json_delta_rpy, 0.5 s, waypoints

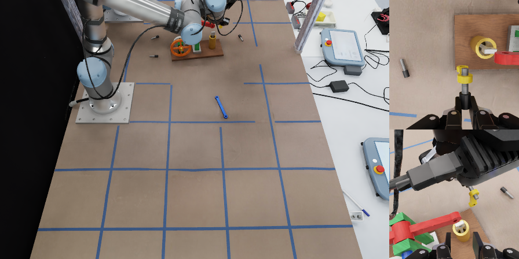R 531 -51 219, 5 63 -77, 95 -27 -16, 31. L 572 67 186, -3 10 -99, -99 -14 2, 13. Camera 426 -1138 1018, 0 51 -86, 100 -1 0

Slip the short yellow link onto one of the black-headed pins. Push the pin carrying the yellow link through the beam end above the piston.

{"right": {"position": {"x": -101.5, "y": 9.7, "z": 34.0}, "rotation": {"roll": -18.2, "pitch": 1.3, "yaw": -44.0}, "grip": 0.34}, "left": {"position": {"x": -38.9, "y": 0.6, "z": -3.7}, "rotation": {"roll": -8.4, "pitch": 10.5, "yaw": 0.1}, "grip": 0.00}}
